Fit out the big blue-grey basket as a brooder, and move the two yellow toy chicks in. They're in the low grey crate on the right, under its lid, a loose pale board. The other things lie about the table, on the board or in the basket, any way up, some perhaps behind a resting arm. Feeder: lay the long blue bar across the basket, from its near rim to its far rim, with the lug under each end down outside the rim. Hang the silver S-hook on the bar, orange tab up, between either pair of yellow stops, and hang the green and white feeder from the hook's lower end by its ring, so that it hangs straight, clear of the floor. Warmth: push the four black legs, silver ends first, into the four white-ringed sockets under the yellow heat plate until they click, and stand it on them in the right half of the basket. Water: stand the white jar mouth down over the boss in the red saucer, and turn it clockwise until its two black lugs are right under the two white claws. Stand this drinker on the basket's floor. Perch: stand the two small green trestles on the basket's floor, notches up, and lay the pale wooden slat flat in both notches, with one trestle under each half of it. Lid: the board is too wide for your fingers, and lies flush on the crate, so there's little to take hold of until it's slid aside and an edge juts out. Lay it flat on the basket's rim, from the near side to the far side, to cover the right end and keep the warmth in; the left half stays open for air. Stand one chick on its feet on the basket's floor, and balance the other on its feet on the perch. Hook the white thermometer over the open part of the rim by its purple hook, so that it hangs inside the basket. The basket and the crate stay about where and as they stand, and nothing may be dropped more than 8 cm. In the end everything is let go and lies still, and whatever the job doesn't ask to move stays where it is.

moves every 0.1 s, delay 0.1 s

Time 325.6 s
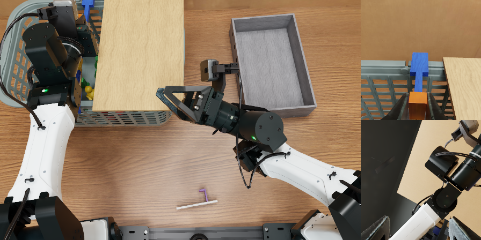C570 R484626311413457524467587537053 L434645368501527596600500499014

hold
L500502500500500500531
L500502500500501500531
L500502500499500500522
L500504500
L499504500
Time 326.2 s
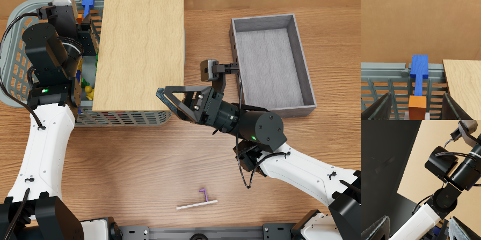C570 R484626311413457524467587537053 L434644369501526597600500499044

L500504500
R507500507502506498500 L499501495
R514500513503511496500 L499498489
R532499522507521492500 L500490479499501500500
R549494527512530490500 L501479471
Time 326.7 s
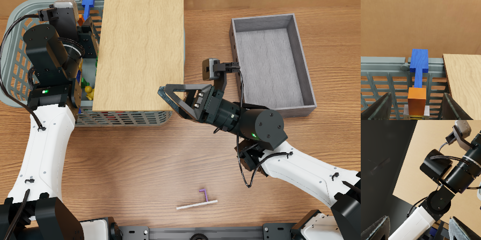C570 R486628314412462530475589538053 L434647366501530595600500499044

R563494528515536487500 L515469469501505500500
R569497527517539484500 L528467470501508499500
R571505523517540480500 L544477474497512499500
R572510520516540477500 L559482477495516498500
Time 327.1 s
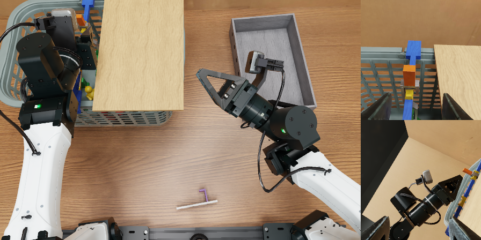C570 R504628322421470554501587550053 L438642356504535594600499496044

R572515514514539474500 L564483478494517499500
R573518509512538472500 L564481477495517499500
R572521503510537470500 L563480475496517500500
R570524499509536469500 L561480474496517500500
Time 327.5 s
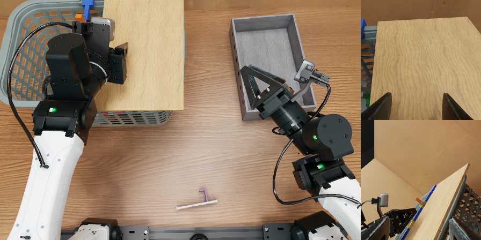C570 R527634326441483579542577548053 L460644347522548585597496477044

R569529495506534467500 L559483473495517502500
R568533492503533466500 L559486473495518503500
R566536487500531465500 L558488472496518505500
R563536484498530464500 L557493471496518507500
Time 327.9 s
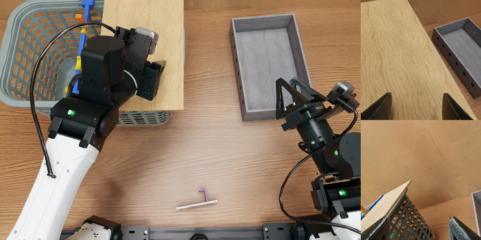C570 R548645323467496594577557529053 L481643336539558572590495456044

R560539480495528464500 L554499469496518509500
R559540478493527464500 L552503468496518511500
R555540476491524466500 L548510467495518514500
R550540475489522468500 L545516467495518515500
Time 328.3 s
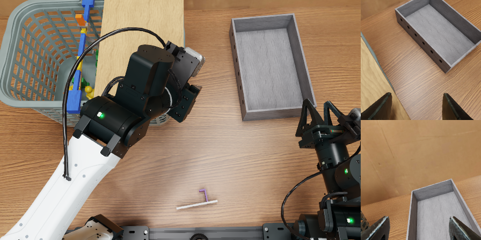C570 R569659314500510599597525497053 L502647320547571552576498435044

R538532480490517474500 L540523468495518517500
R528522485493512479500 L537528467494518519500
R517513492495508486500 L532534467494518520500
R510509496496505492500 L529538468494518521500
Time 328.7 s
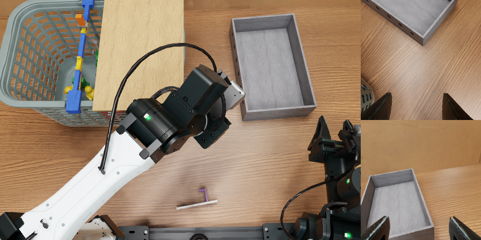C570 R578666309516516597598506483053 L513658307540584535562503422044

R506507498497503495500 L522542468493517522500
R505506499498502497500 L519544469493517522500
R503506499498502498500 L513547468492516522500
R503506499498502498500 L509550467490516523500
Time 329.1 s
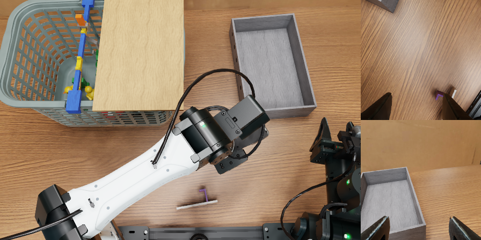C570 R580667309519517597598501481053 L519677292518597515543506410044

R503505499 L503552464489515524500
R502503499 L499555462488515524500
L495552462489514523500
L490551461490513523500
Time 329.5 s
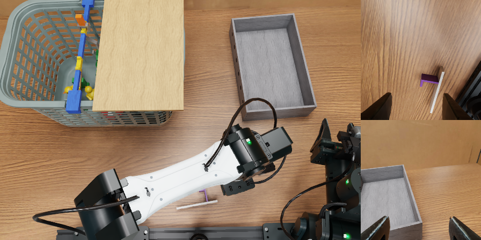C570 R580668309521518596598499479053 L519692281495600502529503404044

L488548468492510518500
L489544475495508514500
L491532486497505508500
L494523493499503504500
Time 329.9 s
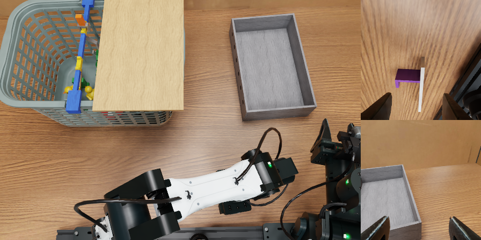C570 R581668309521518596598499479053 L515706271476597496519501402044

L496514498
L497509499
L499506499
L499506499
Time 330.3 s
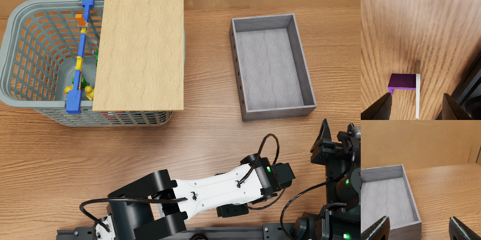C570 R581668308521518596598499479053 L515710270475597496518500402044

L499506499
L499506499
L499505499
L499504499
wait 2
